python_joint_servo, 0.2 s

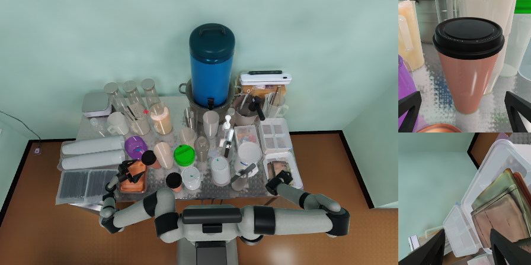R joints -84 88 -117 -126 -121 -47 -55, 254 -428 209, 51 -66 -56, -37 41 -83, 47. L joints 8 70 -20 -69 75 -48 -80, 369 396 122, 57 -82 -9, -82 -57 -1, 89. Camera -102 27 1353, 49 0 -87, -3 -100 -2
right.servo_j([-1.472, 1.529, -2.050, -2.196, -2.118, -0.827, -0.964])
right.gripper.move(0.047)
left.servo_j([0.136, 1.218, -0.348, -1.201, 1.316, -0.837, -1.396])
left.gripper.move(0.089)

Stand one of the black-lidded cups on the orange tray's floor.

right.gripper.move(0.048)
left.servo_j([0.135, 1.151, -0.320, -1.154, 1.326, -0.832, -1.464])
left.gripper.move(0.090)
